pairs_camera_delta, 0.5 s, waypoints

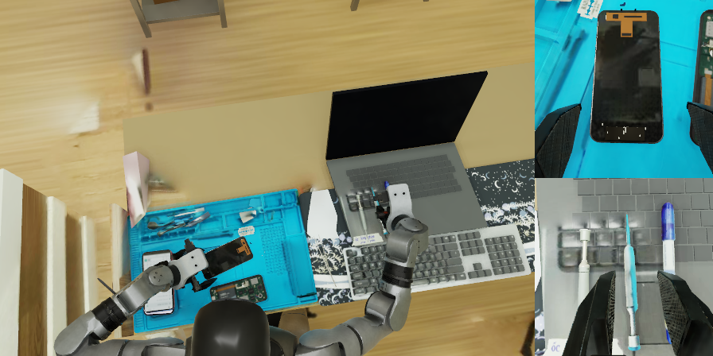R 294 74 1060, -9 -30 95, 99 -13 6, 29. L -147 217 1047, 60 -5 80, 45 85 -28, 73. Camera 1107, 0 -31 -95

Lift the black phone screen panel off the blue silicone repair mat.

R: position x=+0 y=+0 z=+0 grip=+2 | L: position x=-2 y=+11 z=+41 rotation rx=-0.3 ry=+0.5 rz=+0.4 grip=+1
